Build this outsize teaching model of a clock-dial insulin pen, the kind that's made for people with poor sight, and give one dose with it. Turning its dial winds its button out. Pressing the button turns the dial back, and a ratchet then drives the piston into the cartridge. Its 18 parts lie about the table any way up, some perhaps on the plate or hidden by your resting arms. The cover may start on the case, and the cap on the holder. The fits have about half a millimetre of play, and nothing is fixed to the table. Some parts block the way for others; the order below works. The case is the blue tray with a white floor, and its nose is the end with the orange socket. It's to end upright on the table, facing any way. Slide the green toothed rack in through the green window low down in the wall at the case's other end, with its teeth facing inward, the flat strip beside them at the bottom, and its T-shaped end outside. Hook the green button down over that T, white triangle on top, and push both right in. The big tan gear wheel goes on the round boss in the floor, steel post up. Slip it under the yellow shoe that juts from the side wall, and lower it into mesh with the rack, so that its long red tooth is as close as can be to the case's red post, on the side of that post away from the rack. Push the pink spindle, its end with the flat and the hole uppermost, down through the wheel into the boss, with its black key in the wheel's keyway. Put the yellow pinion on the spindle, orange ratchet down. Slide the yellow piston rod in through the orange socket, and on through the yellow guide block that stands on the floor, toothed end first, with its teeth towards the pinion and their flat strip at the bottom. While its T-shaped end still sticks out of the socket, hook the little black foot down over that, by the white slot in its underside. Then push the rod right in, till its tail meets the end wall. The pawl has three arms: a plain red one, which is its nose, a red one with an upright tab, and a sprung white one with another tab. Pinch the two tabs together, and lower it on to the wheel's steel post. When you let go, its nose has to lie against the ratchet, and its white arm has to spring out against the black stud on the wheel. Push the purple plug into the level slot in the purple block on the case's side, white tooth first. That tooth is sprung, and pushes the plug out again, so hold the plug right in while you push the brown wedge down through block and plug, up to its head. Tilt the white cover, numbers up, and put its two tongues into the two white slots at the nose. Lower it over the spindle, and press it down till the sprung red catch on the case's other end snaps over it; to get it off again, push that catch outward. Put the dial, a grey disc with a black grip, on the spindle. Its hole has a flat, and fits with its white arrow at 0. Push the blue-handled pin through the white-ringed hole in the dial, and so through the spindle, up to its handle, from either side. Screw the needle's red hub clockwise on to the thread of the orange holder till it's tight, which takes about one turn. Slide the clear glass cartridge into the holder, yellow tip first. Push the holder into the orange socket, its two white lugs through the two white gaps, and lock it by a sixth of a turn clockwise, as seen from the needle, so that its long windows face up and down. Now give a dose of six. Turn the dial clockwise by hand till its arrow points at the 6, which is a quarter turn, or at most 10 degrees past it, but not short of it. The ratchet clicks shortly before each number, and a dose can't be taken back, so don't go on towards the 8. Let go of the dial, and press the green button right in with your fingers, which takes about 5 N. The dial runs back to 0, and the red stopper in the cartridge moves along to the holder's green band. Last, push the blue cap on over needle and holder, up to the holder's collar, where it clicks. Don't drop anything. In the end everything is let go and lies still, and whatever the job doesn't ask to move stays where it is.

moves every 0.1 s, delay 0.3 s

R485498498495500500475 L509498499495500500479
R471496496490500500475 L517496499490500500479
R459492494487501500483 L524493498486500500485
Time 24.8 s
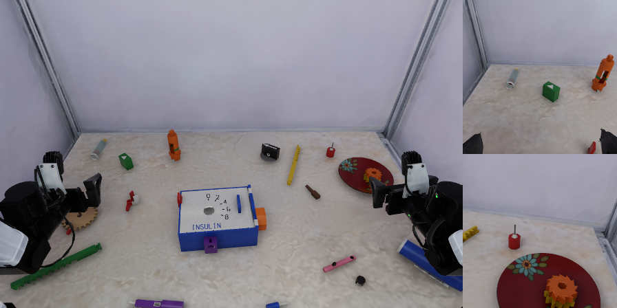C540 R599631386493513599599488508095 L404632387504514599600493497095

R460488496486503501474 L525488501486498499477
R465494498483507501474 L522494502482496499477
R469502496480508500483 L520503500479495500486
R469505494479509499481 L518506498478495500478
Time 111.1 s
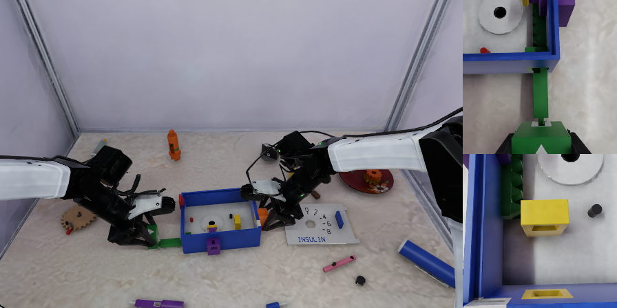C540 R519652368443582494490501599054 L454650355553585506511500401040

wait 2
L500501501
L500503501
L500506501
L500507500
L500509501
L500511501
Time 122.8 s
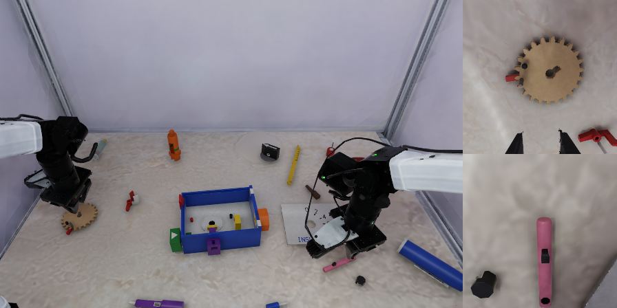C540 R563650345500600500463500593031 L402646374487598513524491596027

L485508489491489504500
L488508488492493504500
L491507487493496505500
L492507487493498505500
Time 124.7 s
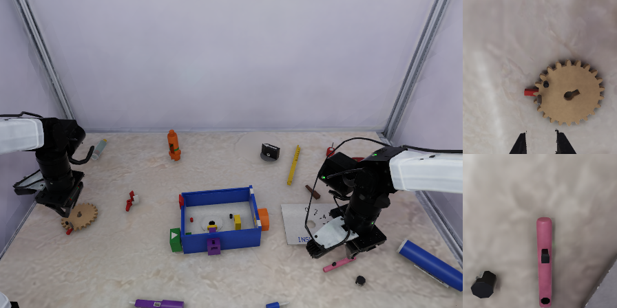C540 R563650345500600500463500593031 L397648372482598502509500600022

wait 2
L498510501
L496519501
L495525502
L496521505
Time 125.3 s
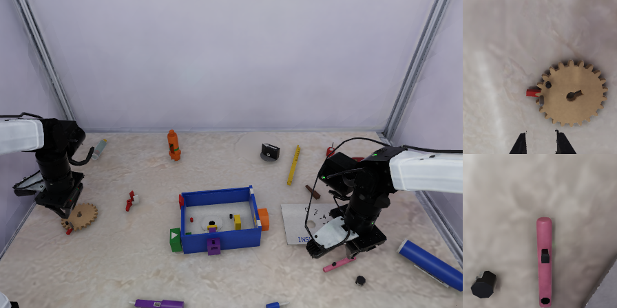C540 R563650345500600500463500593031 L397648371482598501509500600022

L498520508
L498518508
L499517506
L499515505
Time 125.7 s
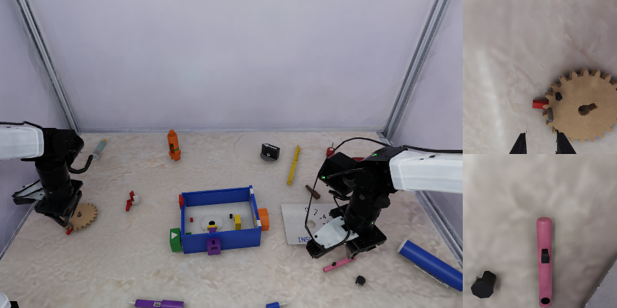C540 R563650345500600500463500593031 L395654369482598500507501600022

L499514505
L499514505
L499514504
L499513503
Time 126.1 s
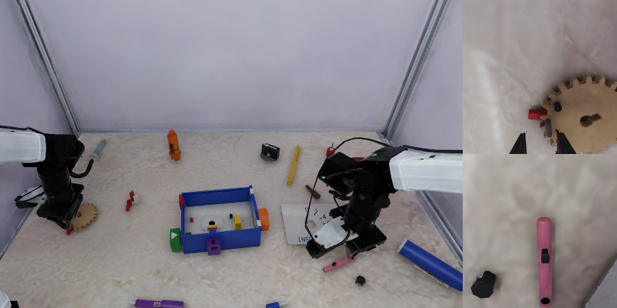C540 R563650345500600500463500593031 L394658370482598501507500600022

L500509503
L500507503
L501505503
L501505502
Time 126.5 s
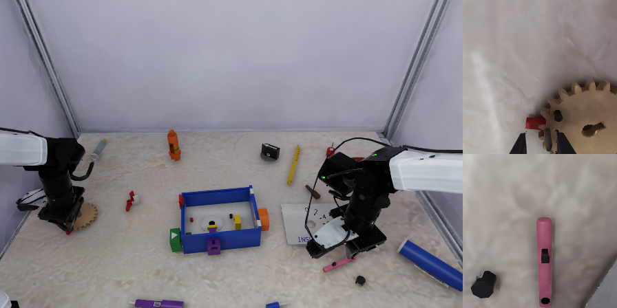C540 R563650345500600500463500593031 L394660370482598501507500600022

L501505502
L501505501
L501505501499501499478
L501503501499501499478
L501501501500501499489
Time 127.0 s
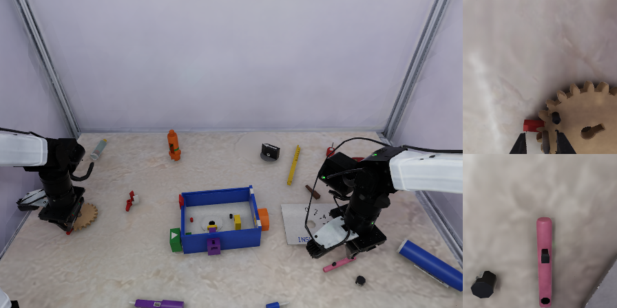C540 R563650345500600500463500593031 L394661371482598502507500600022

L501501501500500499495
L501501500500500499495
L501501500500500499495
hold
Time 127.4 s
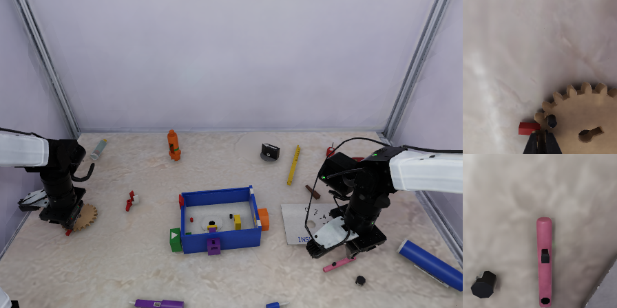C540 R563650345500600500463500593031 L394662371482598502508500600006

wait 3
L500480500
L500460499
L513453502500508500495
L525449505502516500495
L536452504503523501495
L543456502502527501495
L543457503502527501495
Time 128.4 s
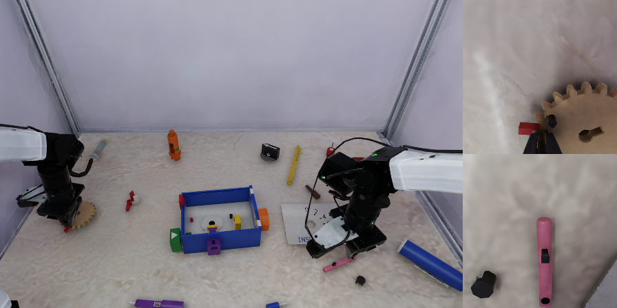C540 R563650345500600500463500593031 L395657371483599500510502599006

L541457504503527500495
L540456505503527500495
L540456503503527500495
L540458503504527500495
